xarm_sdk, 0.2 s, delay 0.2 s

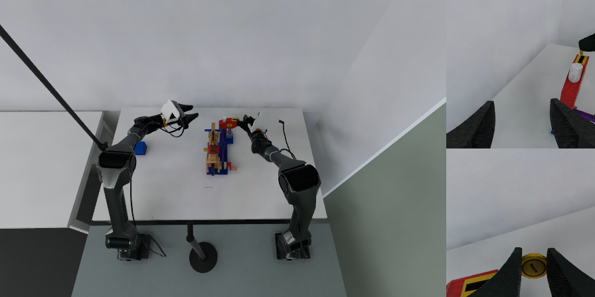R 513 -157 150, 91 16 -38, -2 -91 -42, 24. L 525 88 181, 51 -83 -23, -85 -53 -1, 50. Camera -120 -36 980, 50 -1 -87, 0 -100 1
right.set_servo_cartesian([513.0, -157.3, 149.5, -132.6, -55.5, -43.2])
right.set_gripper_position(221)
left.set_servo_cartesian([524.6, 88.3, 181.4, -178.4, -76.5, -59.7])
left.set_gripper_position(449)

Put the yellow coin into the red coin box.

right.set_servo_cartesian([508.8, -150.8, 186.9, -146.9, -75.4, -30.2])
right.set_gripper_position(0)
left.set_servo_cartesian([524.8, 88.3, 181.8, -178.2, -76.5, -60.0])
left.set_gripper_position(452)
